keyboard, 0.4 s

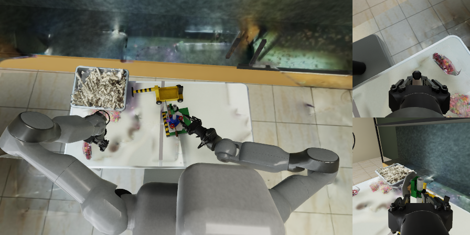R 41 1082 360, -64 43 64, 71 0 71, 33. L -398 1226 223, -14 96 -23, -87 -1 48, 25. Camera 1388, 1 95 31, 100 -1 0

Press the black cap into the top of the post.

L> d81 r64 w7 q16 x25
